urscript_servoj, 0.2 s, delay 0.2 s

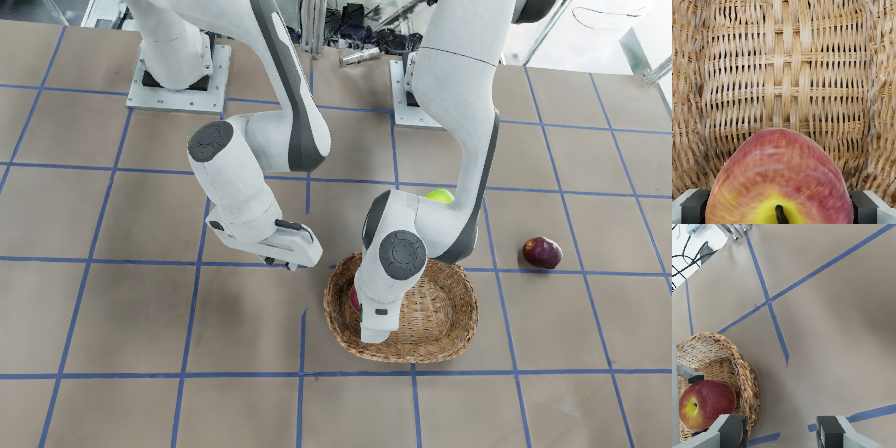R joints 37 30 -7 -114 46 167 57, 599 -53 170, 33 33 -89, -32 -84 -43, 38. L joints -31 46 11 -93 -11 137 -57, 641 131 85, -1 1 -100, 100 -4 -1, 70. Camera 809 -25 847, -40 11 -91, 0 99 12
servoj([0.6479, 0.5262, -0.1190, -1.9824, 0.8051, 2.9131, 1.0023]) # right
rq_move(130) # right
servoj([-0.5328, 0.7944, 0.1940, -1.6241, -0.1855, 2.3927, -0.9964]) # left
rq_move(27) # left

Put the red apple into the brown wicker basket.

rq_move(124) # right
servoj([-0.5172, 0.8209, 0.1782, -1.5883, -0.1893, 2.3857, -1.0070]) # left
rq_move(42) # left
